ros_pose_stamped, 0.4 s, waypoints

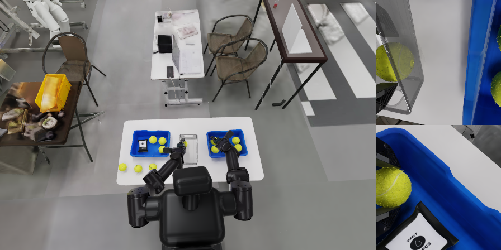R 570 -252 36, 50 11 -86, -58 -69 -43, 62. L 545 15 39, 55 -21 -81, 83 0 56, 74. Camera -81 14 1602, 46 -2 -89, -6 -100 0
right_pose: {position: {x: 0.5698, y: -0.2518, z: 0.0364}, orientation: {x: -0.893, y: 0.364, z: -0.218, w: 0.150}}
right_gripper: {position: 0.0619}
left_pose: {position: {x: 0.5455, y: 0.0154, z: 0.0395}, orientation: {x: 0.695, y: 0.649, z: 0.137, w: 0.276}}
left_gripper: {position: 0.0739}

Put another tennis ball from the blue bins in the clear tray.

right_pose: {position: {x: 0.5585, y: -0.2497, z: 0.0992}, orientation: {x: -0.889, y: 0.376, z: -0.215, w: 0.151}}
right_gripper: {position: 0.0514}
left_pose: {position: {x: 0.5082, y: 0.0339, z: 0.1258}, orientation: {x: 0.705, y: 0.639, z: 0.144, w: 0.271}}
left_gripper: {position: 0.0746}
